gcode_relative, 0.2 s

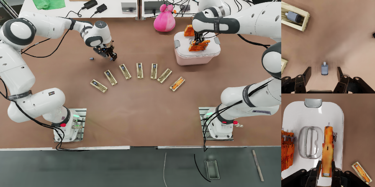R 480 -381 243, 1 -14 -99, -100 -8 0, 24. L 511 253 25, 0 0 -100, 60 80 0, 62. Camera -233 21 1052, 38 -1 -93, -2 -100 0

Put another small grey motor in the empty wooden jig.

T1 G91 G1 X1.4 Y3.1 Z-1.5 A0.0 B0.0 C0.0 S0.0
T2 G91 G1 X0.8 Y0.3 Z-2.7 A0.0 B0.1 C0.4 S38.0
